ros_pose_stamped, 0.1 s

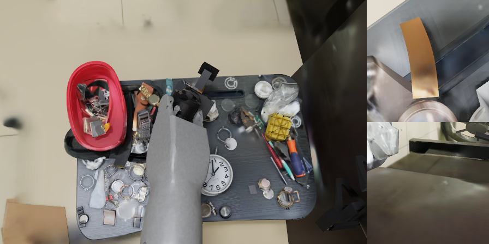R 440 -250 222, 93 -1 -37, 37 1 93, 89. L 690 13 33, 39 -31 -87, -61 -79 0, 33. Camera 405 158 806, 28 -13 -95, -12 -99 10
right_pose: {position: {x: 0.4398, y: -0.2497, z: 0.2219}, orientation: {x: 0.585, y: 0.586, z: 0.392, w: 0.400}}
right_gripper: {position: 0.0892}
left_pose: {position: {x: 0.6901, y: 0.0135, z: 0.0333}, orientation: {x: 0.915, y: -0.311, z: 0.244, w: 0.085}}
left_gripper: {position: 0.0329}

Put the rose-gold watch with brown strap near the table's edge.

right_pose: {position: {x: 0.4399, y: -0.2497, z: 0.2219}, orientation: {x: 0.586, y: 0.587, z: 0.391, w: 0.399}}
left_pose: {position: {x: 0.6877, y: 0.0150, z: 0.0754}, orientation: {x: 0.915, y: -0.311, z: 0.241, w: 0.084}}
left_gripper: {position: 0.0000}
